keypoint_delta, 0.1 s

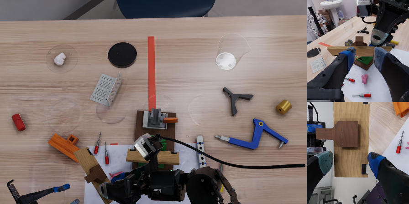R -92 658 55, -94 35 3, 34 86 38, 49. L -154 616 34, 82 1 57, 56 15 -82, 25. Camera 814, 0 94 33, 100 0 0

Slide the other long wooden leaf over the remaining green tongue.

R507499499504509503497490495 L500500500503500496498499504
